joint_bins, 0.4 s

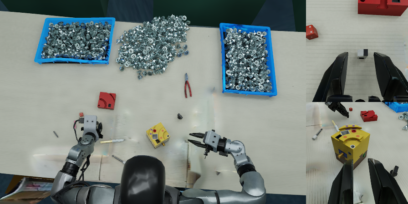R joints -38 -90 62 1 71 -36 57, 237 -152 150, 24 91 -34, 97 -25 0, 17. L joints -8 59 -4 -14 -71 39 22, 292 252 23, 70 0 -72, 0 -100 0, 33. Camera 42 -8 1158, 31 1 -95, 7 -100 1

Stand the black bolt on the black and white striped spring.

128 128 128 128 128 128 128 51 127 128 127 128 128 128 128 92
